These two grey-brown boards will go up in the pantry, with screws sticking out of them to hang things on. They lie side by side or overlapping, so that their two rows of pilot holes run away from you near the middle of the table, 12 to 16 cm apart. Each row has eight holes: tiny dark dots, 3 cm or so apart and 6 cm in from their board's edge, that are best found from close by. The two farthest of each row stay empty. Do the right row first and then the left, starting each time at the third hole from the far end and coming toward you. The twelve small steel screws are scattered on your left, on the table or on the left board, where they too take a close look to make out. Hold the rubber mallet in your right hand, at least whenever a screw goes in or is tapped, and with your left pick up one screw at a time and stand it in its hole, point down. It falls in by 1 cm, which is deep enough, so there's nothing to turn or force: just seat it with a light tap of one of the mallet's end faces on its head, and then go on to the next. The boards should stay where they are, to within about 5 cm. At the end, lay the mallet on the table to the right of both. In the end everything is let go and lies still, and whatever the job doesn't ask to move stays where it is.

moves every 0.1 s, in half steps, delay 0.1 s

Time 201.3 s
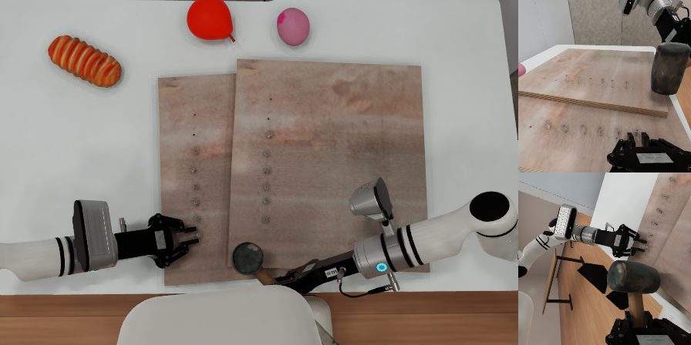C578 R510695247416547472536586535024e601620238 L478713269583552519522500403017e412639210

R485502506 L453466487500500500512
R470502513 L449464485498500500512
R447500525 L435454483498500500519
R433502529 L421444482500500500513
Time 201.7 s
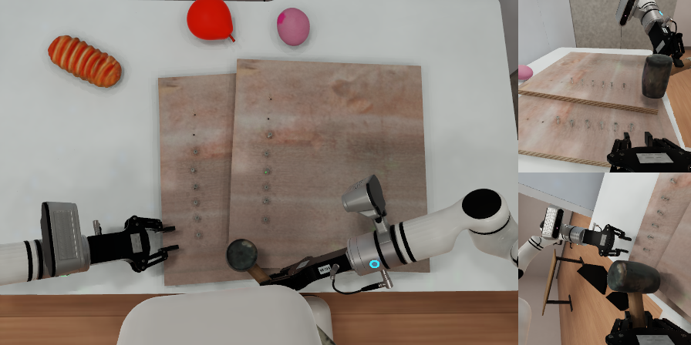C578 R506695249416547472537586535024e599621240 L468706267583552519522500403030e406636206

R431502529504498502490 L414442479500500500519
R437504524 L414442477498500500513
R450508521 L430450480498500500520
R456510517 L443458484500500500513
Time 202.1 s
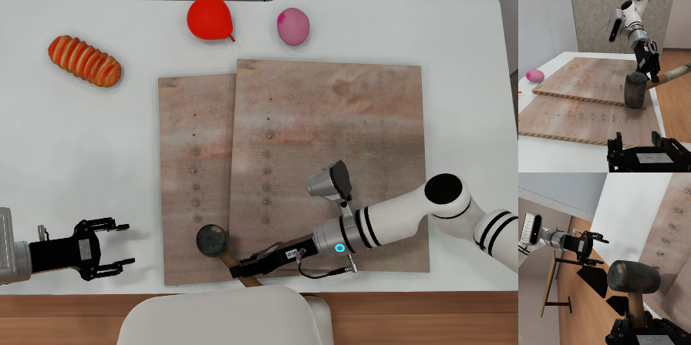C578 R494697254416547472536586536024e592624245 L452694263584552519522500403053e398629202

R466510513 L471478489500500500508
R473510509 L490494495
R483508506 L502498496
R490504503 L502498498
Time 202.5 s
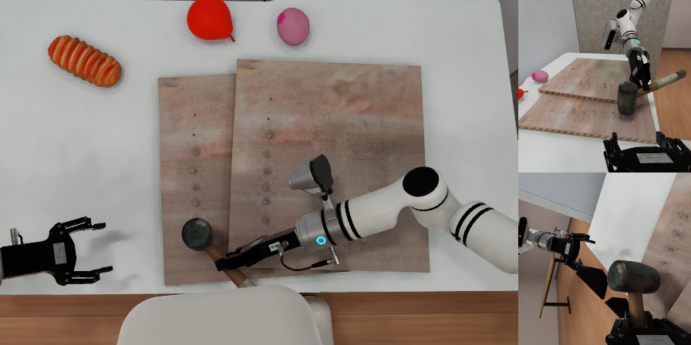C578 R489699257416547472536586536024e586626248 L447690262583552520523500403063e395626201

R494500501
R494498501
R496496502
R496496502
